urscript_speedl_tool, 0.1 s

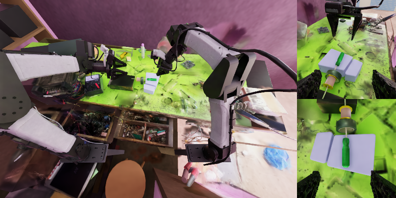R 73 399 441, -48 88 3, 8 1 100, 69. L -121 348 391, 95 25 18, 19 -2 -98, 69. Camera 544, 2 86 50, 100 -3 0

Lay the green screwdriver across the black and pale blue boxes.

halt
